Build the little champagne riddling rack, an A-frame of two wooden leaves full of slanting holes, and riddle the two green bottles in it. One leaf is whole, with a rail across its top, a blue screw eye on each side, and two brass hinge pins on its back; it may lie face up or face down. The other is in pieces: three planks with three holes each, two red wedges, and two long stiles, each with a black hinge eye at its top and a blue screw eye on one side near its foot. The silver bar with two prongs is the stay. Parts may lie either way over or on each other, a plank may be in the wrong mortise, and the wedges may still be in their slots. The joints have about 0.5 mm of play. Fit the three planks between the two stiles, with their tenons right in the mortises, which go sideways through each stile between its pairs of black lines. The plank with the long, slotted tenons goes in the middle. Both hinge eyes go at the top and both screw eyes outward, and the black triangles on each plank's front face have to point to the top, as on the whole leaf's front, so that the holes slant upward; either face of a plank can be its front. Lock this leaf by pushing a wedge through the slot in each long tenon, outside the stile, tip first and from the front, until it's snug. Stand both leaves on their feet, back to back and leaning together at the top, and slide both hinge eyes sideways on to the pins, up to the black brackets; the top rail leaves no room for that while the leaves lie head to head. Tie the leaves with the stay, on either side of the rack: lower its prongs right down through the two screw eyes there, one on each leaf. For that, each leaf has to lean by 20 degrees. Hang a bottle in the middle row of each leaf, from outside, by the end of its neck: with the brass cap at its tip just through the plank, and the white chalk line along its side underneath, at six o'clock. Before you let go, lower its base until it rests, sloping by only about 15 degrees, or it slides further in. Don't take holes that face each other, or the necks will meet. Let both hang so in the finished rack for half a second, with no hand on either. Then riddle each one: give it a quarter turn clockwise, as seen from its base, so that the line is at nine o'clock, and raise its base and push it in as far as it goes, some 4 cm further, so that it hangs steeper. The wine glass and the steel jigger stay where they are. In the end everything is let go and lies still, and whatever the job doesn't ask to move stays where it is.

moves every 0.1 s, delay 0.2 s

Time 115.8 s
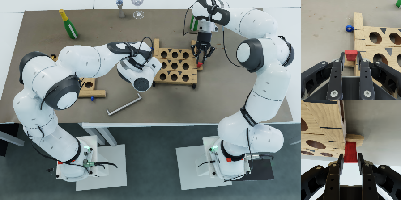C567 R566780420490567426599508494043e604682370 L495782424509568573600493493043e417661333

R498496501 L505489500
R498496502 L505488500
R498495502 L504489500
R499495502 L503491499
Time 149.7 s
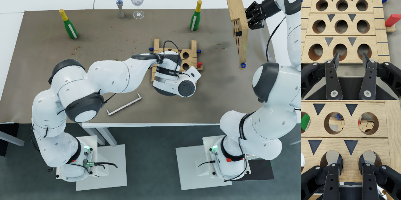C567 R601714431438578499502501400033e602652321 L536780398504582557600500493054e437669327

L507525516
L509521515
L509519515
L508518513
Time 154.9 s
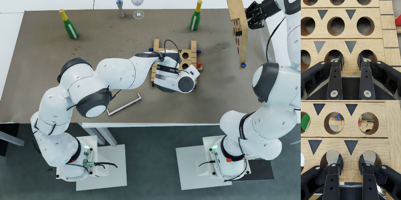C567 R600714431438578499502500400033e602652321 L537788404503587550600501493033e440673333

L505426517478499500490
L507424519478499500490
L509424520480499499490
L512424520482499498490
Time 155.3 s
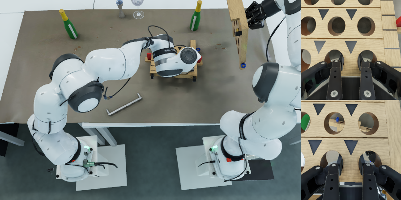C567 R600714431438578499502500400033e602652321 L535771407499596527600502494033e434671337

L513424522486498495490
L512424523489496494490
L507425524492493492490
L502424523495491491490
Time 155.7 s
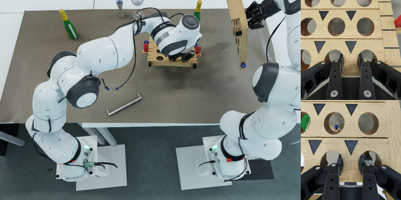C567 R600714431438578499502500400033e602652321 L532751412498599511600503496033e432672340

L494429525496487489490
L487434526497484488490
L476446530496477486490
L466455532496471484490
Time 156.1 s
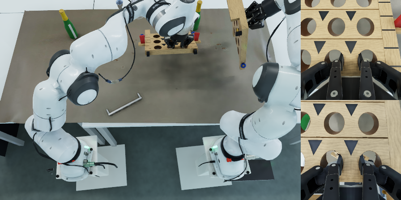C567 R600714431438578499502500400033e602652321 L528734419503600506600497507033e430671342

L456466536495466483490
L450475539494463482490
L447480539493461481490
L447482539492460481490
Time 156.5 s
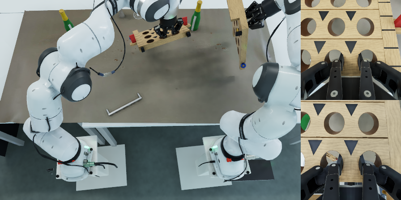C567 R600714431438578499502500400033e602652321 L516728430514599502592486538033e422668342

L448482538491460481490
L450480538490460481490
L451479539489460481490
L452478540488461482490
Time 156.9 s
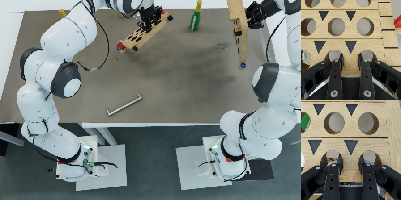C567 R600714431438578499502500400033e602652321 L497728442528596499567481572033e413664342

L453477541486462482490
L454476543485462482490
L460477541486466483490
L466479539486469484490
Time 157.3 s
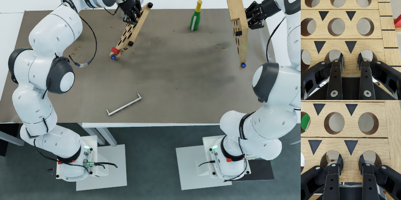C567 R600714431438578499502500400033e602652321 L479728454542591498532487594033e407663343

L483482533488476487490
L497485529491482489490
L517486522494488491490
L531487518497492492490
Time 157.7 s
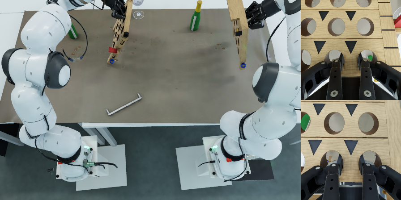C567 R600714431438578499502500400033e602652321 L466729462550586499506497600033e403664346

L536487514499495493490
L537486513500496494490
L533483514501496494490
L528481515501496494490
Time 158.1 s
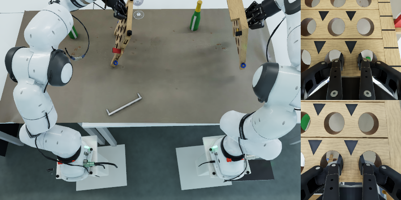C567 R600714431438578499502500400033e602652321 L470733463552586498503501600033e404666349

L521480515501496494490
L517480515501496494490
L516481514501496494490
L515481514501496494490
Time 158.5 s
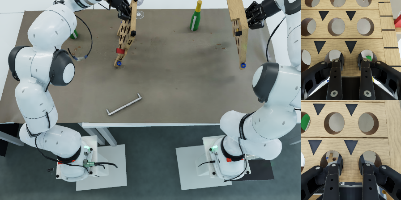C567 R600714431438578499502500400033e602652321 L473733463552586498503501600033e405667350

L515481514501496494490
L515481514501496494490
L513482512502496495490
L510485510502497497490
L506489506
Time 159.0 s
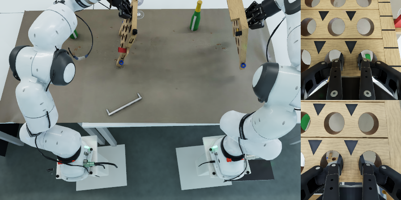C567 R600714431438578499502500400033e602652321 L476731465555584499501501600033e406667350

L502494502
L499498500
L498501499
L497502499
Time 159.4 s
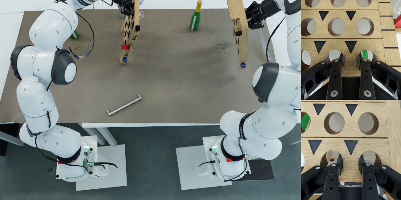C567 R600714431438578499502500400033e602652321 L478728467556583501499499600033e406668351

L497502499
L498501499
R494500501 L498501498
R489501502 L499500498
R475502503 L499500498
R463504504 L500500498
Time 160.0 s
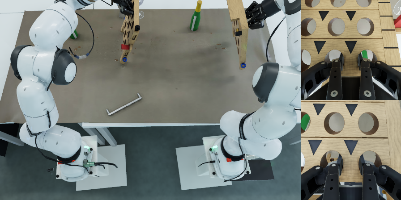C567 R600714431438578499502501400033e602652321 L477728467556583501499500600033e406668351

R448507506 L500500498
R438510507 L500500498
R432511506500502498490 L500500498
R431511504500503498490 L499500498
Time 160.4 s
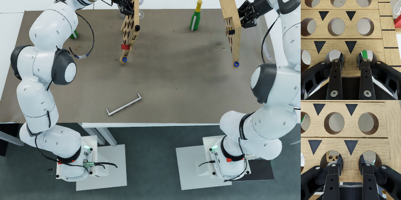C567 R587714434436577497504500400033e600652321 L477728467556583501499500600033e406668351

R432510503501503498490
R434510503501504498490
R436510503502504497490
R436510503502503497490
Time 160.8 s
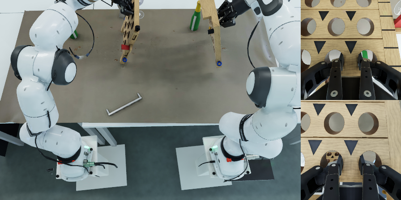C567 R565716436436577496505499400033e597652321 L477728467556583501499500600033e406668351

R436510504502503498490
R436509505501503498490
R436510506501503499490
R435510509501503499490
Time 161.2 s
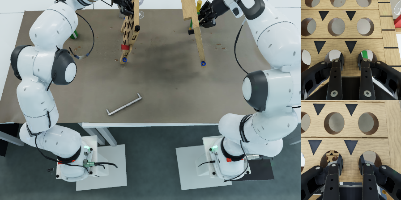C567 R545718437437578497504499400033e594652321 L477728467556583501499500600033e406668351

R434511511
R433511513
R436510514
R439509515
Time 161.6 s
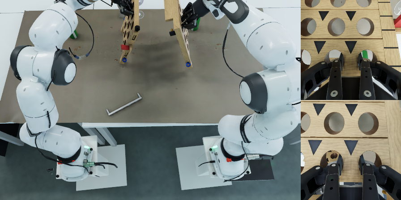C567 R525721437438578498503499400033e592653323 L477728466556583501499500600033e406668351

R449511515
R456513514502500497490
R465514513503500497490
R470515511503500496490
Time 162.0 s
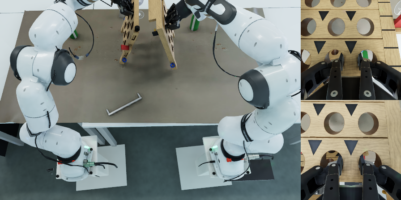C567 R508723439436576497502498400033e592654329 L477728466556583501499500600033e406668351

R474514509503500496490
R477513508503500496490
R481510507503500496490
R485508507504500496490
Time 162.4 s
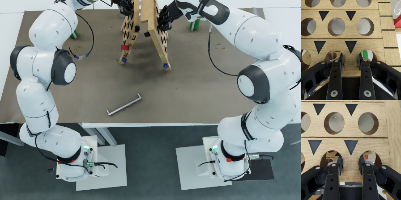C567 R500726439435576497502497400033e591656334 L477728466556583501499500600033e406668351

R489506507504500496490
R492505507504500496490
R494504506504500496490
R494504506504500496490
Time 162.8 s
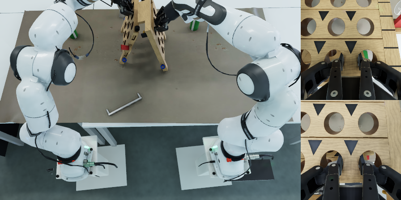C567 R498727440435576496502497400033e591657336 L477728466556583501499500600033e406668351

R494504506504500496490
R494504506504500496490
R494503504503500497490
R496502502502500498490
R499502501
